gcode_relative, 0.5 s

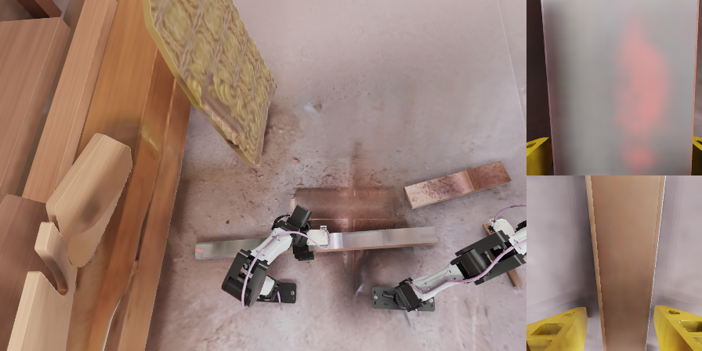R 169 -561 13, -2 1 -100, 31 -95 -2, 44. L 181 85 21, 4 -33 -94, -99 -10 0, 81. Camera -120 0 1420, 37 18 -91, 7 -98 -17

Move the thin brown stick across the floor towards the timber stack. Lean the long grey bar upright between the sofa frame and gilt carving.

T1 G91 G1 X-0.4 Y-0.1 Z1.5 A-0.1 B0.3 C0.1 S0.0
T2 G91 G1 X1.1 Y-0.8 Z0.2 A-0.3 B-0.3 C-0.1 S16.7
